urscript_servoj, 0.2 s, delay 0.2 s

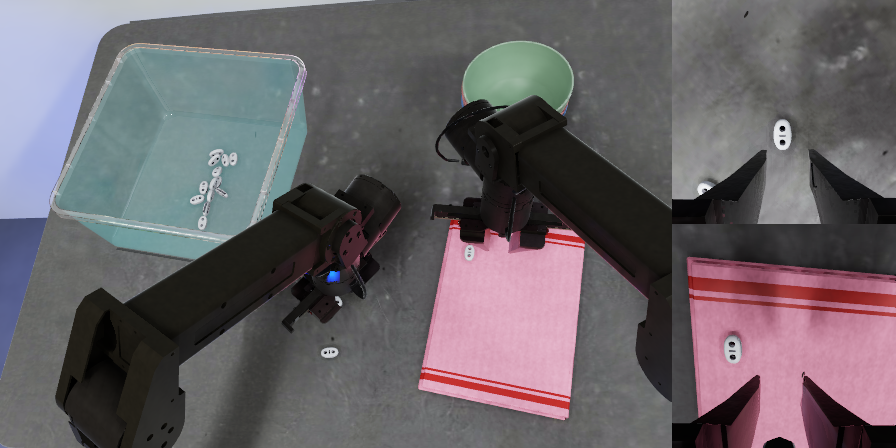R joints 31 132 116 -73 1 37, 388 -74 55, -1 1 -100, -11 -99 -1, 24. L joints -32 109 81 -58 -12 -81, 327 136 42, 13 14 -98, 75 -66 1, 24. Camera 2 -7 844, 47 17 -87, 7 -99 -15
servoj([0.5407, 2.2965, 2.0231, -1.2786, 0.0109, 0.6495]) # right
rq_move(184) # right
servoj([-0.5545, 1.9096, 1.4065, -1.0038, -0.2075, -1.4079]) # left
rq_move(184) # left

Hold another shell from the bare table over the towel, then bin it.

servoj([0.5402, 2.3017, 2.0278, -1.2883, 0.0215, 0.6493]) # right
rq_move(181) # right
servoj([-0.5528, 1.9120, 1.4110, -1.0199, -0.2279, -1.4106]) # left
rq_move(180) # left
